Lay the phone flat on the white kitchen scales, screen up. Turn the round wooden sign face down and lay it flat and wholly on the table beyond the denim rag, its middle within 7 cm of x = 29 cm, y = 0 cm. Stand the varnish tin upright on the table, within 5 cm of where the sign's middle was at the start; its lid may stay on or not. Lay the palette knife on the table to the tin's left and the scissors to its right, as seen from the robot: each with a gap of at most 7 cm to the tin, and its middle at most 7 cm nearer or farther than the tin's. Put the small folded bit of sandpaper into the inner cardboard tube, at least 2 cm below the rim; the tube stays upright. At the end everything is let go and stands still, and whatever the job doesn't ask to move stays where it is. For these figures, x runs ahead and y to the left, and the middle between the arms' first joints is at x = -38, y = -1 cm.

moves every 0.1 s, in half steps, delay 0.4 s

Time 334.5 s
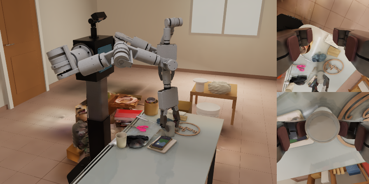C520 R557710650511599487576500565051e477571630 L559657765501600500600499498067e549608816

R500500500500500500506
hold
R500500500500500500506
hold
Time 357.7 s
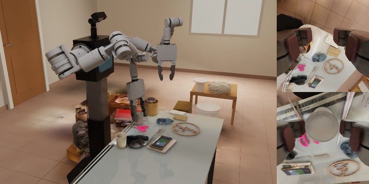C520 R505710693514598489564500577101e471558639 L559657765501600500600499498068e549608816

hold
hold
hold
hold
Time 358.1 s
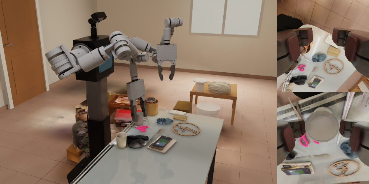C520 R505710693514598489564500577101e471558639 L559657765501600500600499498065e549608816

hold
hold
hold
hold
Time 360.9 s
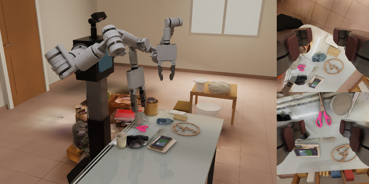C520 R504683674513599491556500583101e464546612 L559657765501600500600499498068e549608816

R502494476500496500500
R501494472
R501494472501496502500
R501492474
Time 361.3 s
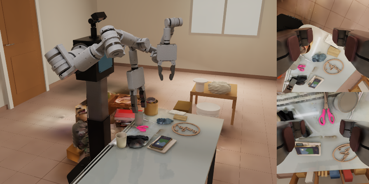C520 R504681669512599492554500584101e462546606 L559657765501600500600499498065e549608816

R501494474500496500500e485494476
R501494472
R499496479500498500500
R500494483503496501500
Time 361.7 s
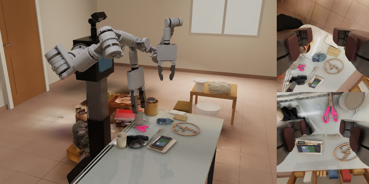C520 R504680664512599493551500586101e460546601 L559657765501600500600499498065e549608816

R502494476
R501494472500498500500
R501494472500496500500
R501494474501496502500
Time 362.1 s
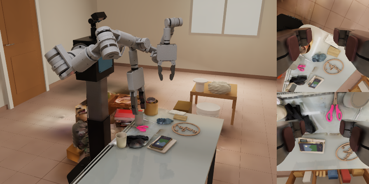C520 R504679658512599493549500587101e458546596 L559657765501600500600499498068e549608816

R501494472501496502500
R501494474
R500494483500498500500
R500494481500496500500
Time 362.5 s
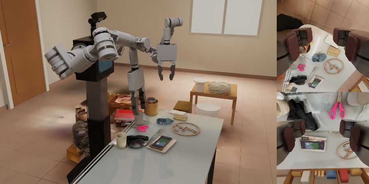C520 R505678653512599494546500589101e456546590 L559657765501600500600499498068e549608816

R501494474
R501494472500496500500
R501494474
R501494474501496502500
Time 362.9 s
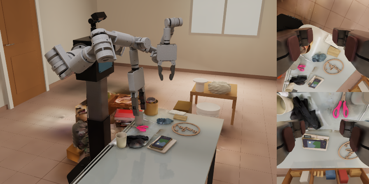C520 R505676648511599494544500590101e453547586 L559657765501600500600499498065e549608816

R501494472
R501494474502498499500
R500496481
R500496481501496502500
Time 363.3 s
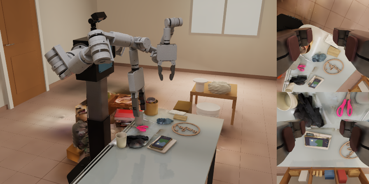C520 R505675642511599495541500591101e450548581 L559657765501600500600499498065e549608816

R500494477
R501492474500496500500
R501494472
R501494472501496502500
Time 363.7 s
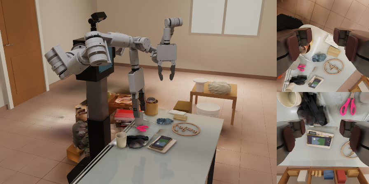C520 R505674637511599496539500592101e447549576 L559657765501600500600499498068e549608816

R501494472
R501494474502498499500
R500496483
R501494480500498500500
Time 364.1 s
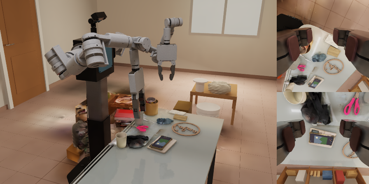C520 R505673632510599496536500593101e445550573 L559657765501600500600499498068e549608816

R501494474501496502500
R501494474501496502500
R500494477
R501496478500496500500
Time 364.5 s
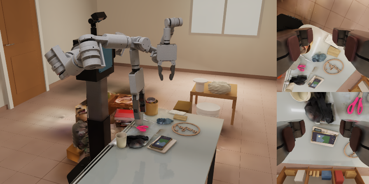C520 R505671626510599497534500594101e442552569 L559657765501600500600499498064e549608816

R501496480
R500496483
R501496485500498500500
R501496485
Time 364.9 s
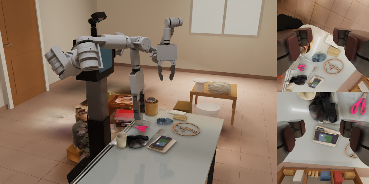C520 R505670621509600497531500595101e439553566 L559657765501600500600499498065e549608816

R500496487
R500498489500498500500
R500498489
R501498491
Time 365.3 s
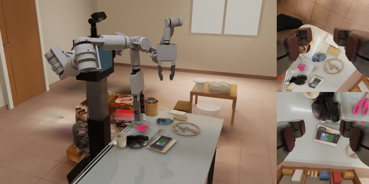C520 R505669618509600497529500596101e437553564 L559657765501600500600499498068e549608816

R501498491501498502500
R499498492
R500498494
R500498494
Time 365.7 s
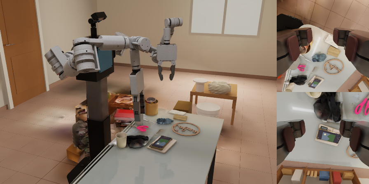C520 R505669615509600498528500596101e436554563 L559657765501600500600499498068e549608816

R500498494
R501500496500498500500
R501500496
R501498496
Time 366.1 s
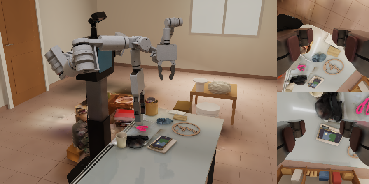C520 R505668613509600497527500596101e436554563 L559657765501600500600499498065e549608816

R501498496
R501500496
R501500496
R500498494
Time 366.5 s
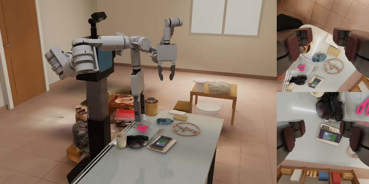C520 R505668612508600498527500596101e435555562 L559657765501600500600499498065e549608816

R501498496500498500500
R501498496
R501500496
R501500496
